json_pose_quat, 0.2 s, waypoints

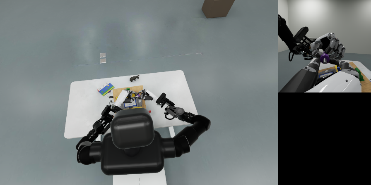R 385 -53 220, -15 97 19, 99 14 4, 16, tips -3 145 196, -3 166 211, -20 118 166, -41 123 160, -62 131 156. L 382 -42 230, 8 -99 -15, 78 -3 63, 6, tips 14 125 199, 15 154 214, 27 115 170, 49 119 164, 70 124 158. Camera -108 -35 1151, 49 -3 -87, -8 -100 -1
{"right": {"position": [0.385, -0.053, 0.220], "rotation": [0.574, -0.403, -0.490, -0.517], "gripper": 0.016, "thumb": [-0.003, 0.145, 0.196], "index": [-0.003, 0.166, 0.211], "middle": [-0.020, 0.118, 0.166], "ring": [-0.041, 0.123, 0.160], "little": [-0.062, 0.131, 0.156]}, "left": {"position": [0.382, -0.042, 0.230], "rotation": [0.600, 0.673, 0.351, -0.253], "gripper": 0.006, "thumb": [0.014, 0.125, 0.199], "index": [0.015, 0.154, 0.214], "middle": [0.027, 0.115, 0.170], "ring": [0.049, 0.119, 0.164], "little": [0.070, 0.124, 0.158]}}

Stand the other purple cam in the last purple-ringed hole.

{"right": {"position": [0.385, -0.052, 0.219], "rotation": [0.575, -0.403, -0.490, -0.517], "gripper": 0.036, "thumb": [-0.003, 0.141, 0.199], "index": [-0.003, 0.173, 0.212], "middle": [-0.019, 0.118, 0.166]}, "left": {"rotation": [0.603, 0.673, 0.347, -0.251], "gripper": 0.000}}
